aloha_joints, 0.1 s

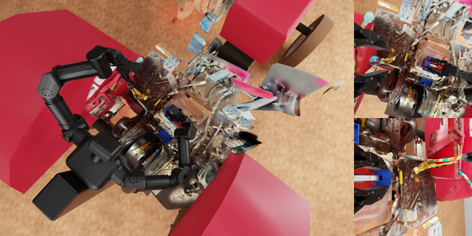R joints -60 -45 58 -98 -27 37 60, 496 -64 189, 3 68 -74, 100 -4 0, 38. L joints 23 149 47 -89 72 53 -73, 467 173 488, 4 -25 -97, -96 -28 3, 52. Camera 324 -289 1586, 12 10 -99, 66 -76 0
[0.406, 2.594, 0.821, -1.558, 1.265, 0.918, -1.266, 0.51, -1.048, -0.791, 1.011, -1.706, -0.475, 0.648, 1.053, 0.37]

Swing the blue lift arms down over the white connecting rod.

[0.406, 2.594, 0.821, -1.558, 1.265, 0.918, -1.266, 0.51, -1.048, -0.795, 1.007, -1.701, -0.479, 0.647, 1.054, 0.32]
